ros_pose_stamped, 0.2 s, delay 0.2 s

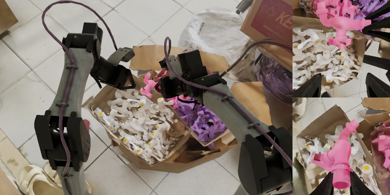R 409 -13 512, 35 55 -76, 41 -82 -41, 18. L 402 100 555, -1 -58 -81, -53 -69 50, 51. Camera 10 50 1299, 42 -2 -91, -2 -100 1
right_pose: {position: {x: 0.4092, y: -0.0134, z: 0.5119}, orientation: {x: -0.924, y: -0.156, z: -0.232, w: 0.259}}
right_gripper: {position: 0.0178}
left_pose: {position: {x: 0.4015, y: 0.0996, z: 0.5554}, orientation: {x: 0.915, y: -0.266, z: 0.078, w: 0.294}}
left_gripper: {position: 0.0510}

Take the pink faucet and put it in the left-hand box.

right_pose: {position: {x: 0.3889, y: 0.0046, z: 0.5323}, orientation: {x: -0.898, y: -0.196, z: -0.249, w: 0.305}}
right_gripper: {position: 0.0000}
left_pose: {position: {x: 0.4005, y: 0.0839, z: 0.5433}, orientation: {x: 0.907, y: -0.269, z: 0.069, w: 0.317}}
left_gripper: {position: 0.0506}
